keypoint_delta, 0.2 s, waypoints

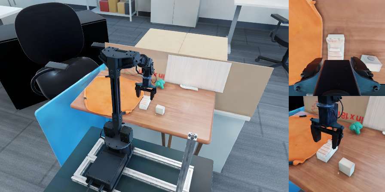R 5 554 676, -5 99 -13, 95 0 -31, 51. Camera 614, 0 64 77, 100 0 0

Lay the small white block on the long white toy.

R531493522475484451481484441
